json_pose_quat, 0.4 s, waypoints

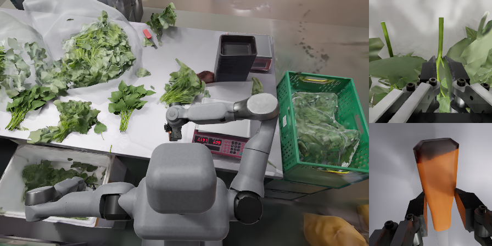R 423 74 30, 22 14 -96, -19 98 10, 35. L 140 653 -378, 5 17 -98, -97 25 0, 11. Camera -86 -6 1095, 47 1 -88, 2 -100 0
{"right": {"position": [0.423, 0.074, 0.030], "rotation": [0.118, -0.090, 0.987, 0.061], "gripper": 0.035}, "left": {"position": [0.140, 0.653, -0.378], "rotation": [0.070, -0.609, 0.789, 0.052], "gripper": 0.011}}

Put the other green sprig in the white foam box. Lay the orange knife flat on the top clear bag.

{"right": {"gripper": 0.050}, "left": {"position": [0.140, 0.654, -0.378], "rotation": [0.071, -0.605, 0.791, 0.052], "gripper": 0.026}}
